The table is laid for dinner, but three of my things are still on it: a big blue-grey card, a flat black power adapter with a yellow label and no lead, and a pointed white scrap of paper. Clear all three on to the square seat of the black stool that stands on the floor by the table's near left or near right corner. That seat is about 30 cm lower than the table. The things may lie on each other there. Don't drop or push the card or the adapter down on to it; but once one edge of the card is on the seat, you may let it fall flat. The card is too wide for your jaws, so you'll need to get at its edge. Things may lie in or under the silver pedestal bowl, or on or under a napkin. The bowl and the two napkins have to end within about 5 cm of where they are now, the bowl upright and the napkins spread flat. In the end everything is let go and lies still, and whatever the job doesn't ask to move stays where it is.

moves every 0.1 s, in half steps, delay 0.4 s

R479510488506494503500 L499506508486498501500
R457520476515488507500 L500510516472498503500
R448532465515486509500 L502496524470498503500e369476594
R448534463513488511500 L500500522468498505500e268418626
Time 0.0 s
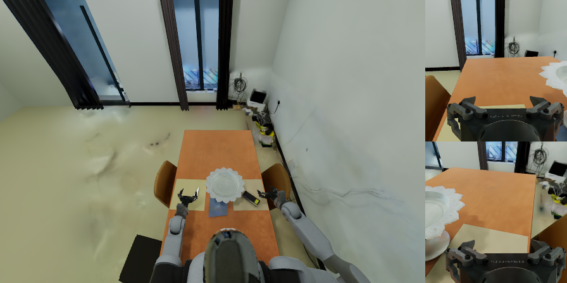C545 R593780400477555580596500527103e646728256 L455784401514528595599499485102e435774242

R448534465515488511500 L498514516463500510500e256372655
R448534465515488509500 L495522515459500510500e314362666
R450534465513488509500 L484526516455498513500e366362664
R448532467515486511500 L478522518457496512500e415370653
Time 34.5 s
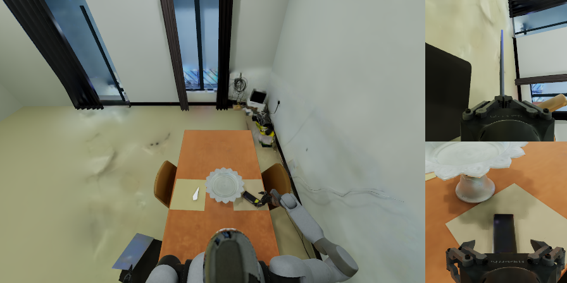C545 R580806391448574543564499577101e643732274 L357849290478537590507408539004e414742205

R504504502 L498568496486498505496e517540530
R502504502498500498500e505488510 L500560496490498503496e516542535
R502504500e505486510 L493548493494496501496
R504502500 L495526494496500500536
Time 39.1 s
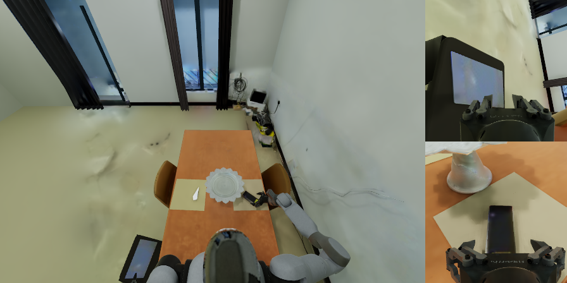C545 R578820395450576541563499578101e641733282 L362867277473551581511417555038e420746205

R498502500500500500460
R498502500500500500460
R498502500500500500460
R498502500500500500460
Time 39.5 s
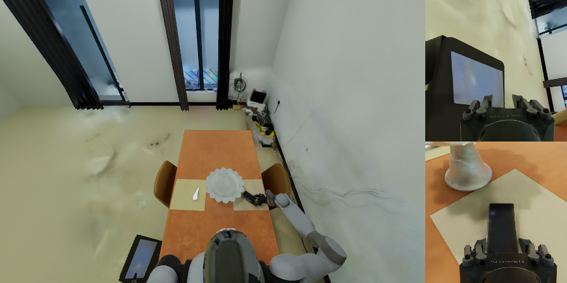C545 R577822396450576541563500578056e639735284 L362867277473551581511417555038e420746205

R493468489
R488436477
R485434471
R487456475e522464480
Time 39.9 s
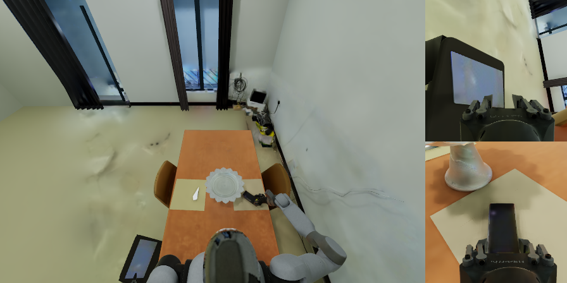C545 R577822396450576541563500578056e640735283 L362867277473551581511417555038e420746205

R487478469e519470486
R494484482
R490478479
R484472463
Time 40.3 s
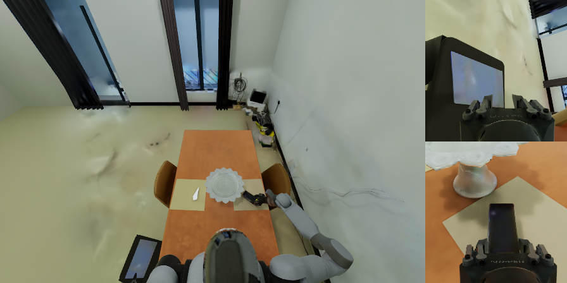C545 R575814391450577541563500577056e643731280 L362867277473551581511417555038e420746205

R487476473
R495486492
R502492502
R504494502
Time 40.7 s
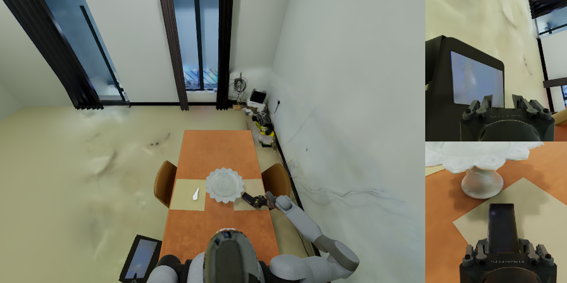C545 R573811386450577541563500577056e645727277 L362867277473551581511417555038e420746205

R502496502
hold
hold
R489498487 L509474513496506504537
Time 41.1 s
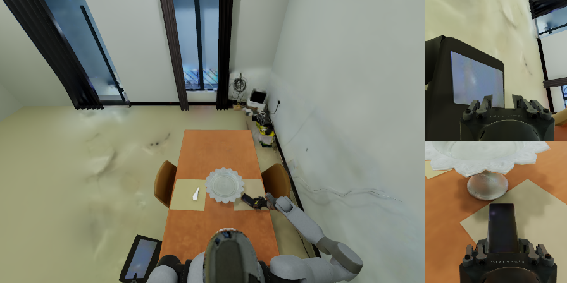C545 R572809383450577541563500578056e646725275 L362867277473551581511417555038e420746205

R479498474 L521450524495512507537
R472500465 L528434535495516507526
R479502476498498500490 L521454532496512504508
R482500478 L521452532497512506500
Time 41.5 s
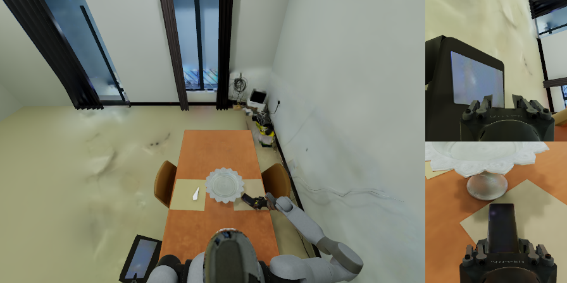C545 R572809383450577541563499577056e646725275 L362866277473552581511418556044e420745204

R477500472500496500490 L525448530495514507500
R472502465e508482495 L526436534495516507500
R481502476e506482499 L519454528496510504500e500466482
R480498478 L521454528497510506500e504466481
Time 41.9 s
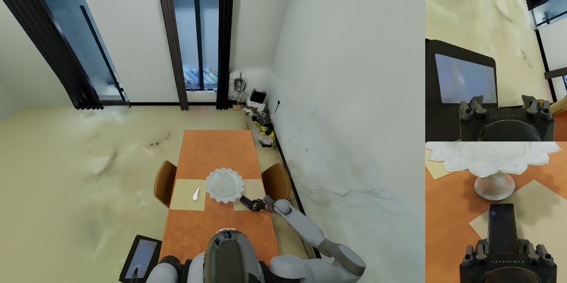C545 R568808378450577541563500578056e647723273 L366856282477554581520421558075e418734197

R473496477 L527448527495514507500
R468500465500496502490 L528436533495516507500
R477504472 L519454528497510506500
R480502478 L523456526497510506500
